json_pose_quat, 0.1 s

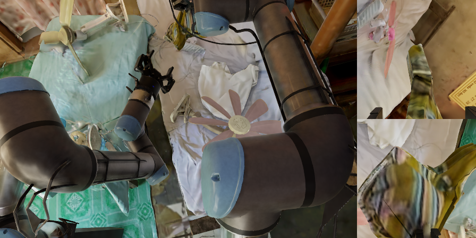R 794 -26 394, 42 22 -88, -46 89 0, 9. L 656 56 284, 97 -18 -17, 25 71 65, 87. Camera 133 -114 1030, 37 10 -92, 12 -99 -6
{"right": {"position": [0.794, -0.026, 0.394], "rotation": [0.239, -0.229, 0.942, 0.061], "gripper": 0.009}, "left": {"position": [0.656, 0.056, 0.284], "rotation": [0.620, 0.337, 0.688, 0.171], "gripper": 0.087}}

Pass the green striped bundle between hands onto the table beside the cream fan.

{"right": {"position": [0.791, -0.023, 0.403], "rotation": [0.243, -0.232, 0.940, 0.062], "gripper": 0.000}, "left": {"rotation": [0.619, 0.337, 0.688, 0.172], "gripper": 0.088}}
